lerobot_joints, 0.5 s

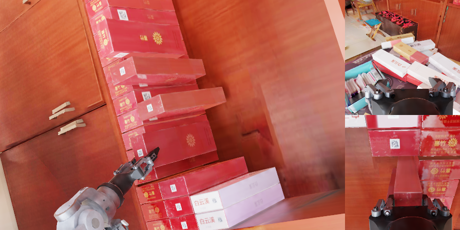R joints -77 64 71 74 121 -1 -13, 375 -813 366, 72 -70 0, 0 0 -100, 47. L joints 120 -71 -71 -137 -27 30 29, 299 323 378, 78 -23 -58, -27 -96 1, 90. Camera 18 -19 1227, 36 -66 -65, -2 -71 71
{"right_j1.pos": -76.7, "right_j2.pos": 63.7, "right_j3.pos": 70.6, "right_j4.pos": 74.1, "right_j5.pos": 121.4, "right_j6.pos": -0.9, "right_j7.pos": -13.0, "right_grip.pos": 53, "left_j1.pos": 120.2, "left_j2.pos": -71.0, "left_j3.pos": -70.6, "left_j4.pos": -136.8, "left_j5.pos": -26.5, "left_j6.pos": 30.3, "left_j7.pos": 29.0, "left_grip.pos": 100}

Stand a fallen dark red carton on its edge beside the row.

{"right_j1.pos": -81.3, "right_j2.pos": 60.7, "right_j3.pos": 70.8, "right_j4.pos": 80.9, "right_j5.pos": 117.0, "right_j6.pos": 3.4, "right_j7.pos": -3.7, "right_grip.pos": 2, "left_j1.pos": 120.2, "left_j2.pos": -71.0, "left_j3.pos": -70.6, "left_j4.pos": -136.8, "left_j5.pos": -26.5, "left_j6.pos": 30.3, "left_j7.pos": 29.0, "left_grip.pos": 100}
